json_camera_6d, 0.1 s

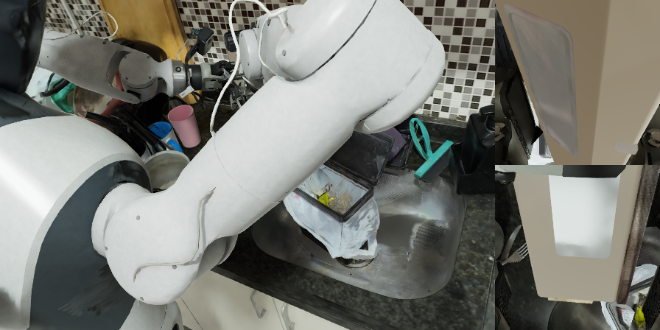R 17 -140 877, -11 16 98, 97 -22 14, 98. L 5 -205 922, 97 -8 22, 19 -27 -94, 63. Camera 731, -21 -70 -68
{"right": {"position": [0.017, -0.140, 0.877], "rotation": [-0.240, -0.962, 0.131, 0.965, -0.221, 0.140], "gripper": 0.098}, "left": {"position": [0.005, -0.205, 0.922], "rotation": [-0.131, -0.961, 0.243, 0.191, -0.265, -0.945], "gripper": 0.063}}

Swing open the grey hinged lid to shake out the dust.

{"right": {"position": [0.027, -0.124, 0.860], "rotation": [-0.236, -0.969, 0.077, 0.960, -0.220, 0.175], "gripper": 0.098}, "left": {"position": [0.018, -0.191, 0.917], "rotation": [-0.089, -0.986, 0.141, 0.110, -0.150, -0.983], "gripper": 0.022}}
